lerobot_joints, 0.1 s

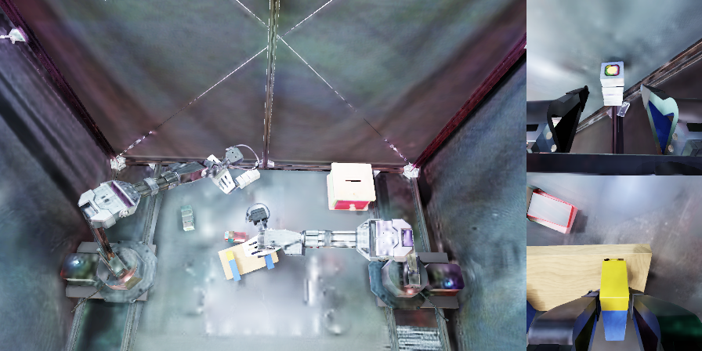R joints -7 24 -2 -9 64 68, 79 -4 71, 15 3 -99, 34 -94 2, 22. L joints 47 13 21 -12 27 20, 335 125 80, 28 -41 -87, 81 58 -1, 62. Camera -226 22 1221, 45 -1 -89, 2 -100 2
{"right_j1.pos": -6.5, "right_j2.pos": 24.0, "right_j3.pos": -2.4, "right_j4.pos": -9.2, "right_j5.pos": 64.4, "right_j6.pos": 67.5, "right_grip.pos": 34, "left_j1.pos": 46.9, "left_j2.pos": 13.1, "left_j3.pos": 20.6, "left_j4.pos": -11.9, "left_j5.pos": 26.9, "left_j6.pos": 19.7, "left_grip.pos": 98}

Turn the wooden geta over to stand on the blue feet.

{"right_j1.pos": -2.2, "right_j2.pos": 20.8, "right_j3.pos": 2.0, "right_j4.pos": -19.4, "right_j5.pos": 60.7, "right_j6.pos": 76.5, "right_grip.pos": 0, "left_j1.pos": 46.9, "left_j2.pos": 13.1, "left_j3.pos": 20.6, "left_j4.pos": -11.9, "left_j5.pos": 26.9, "left_j6.pos": 19.7, "left_grip.pos": 100}
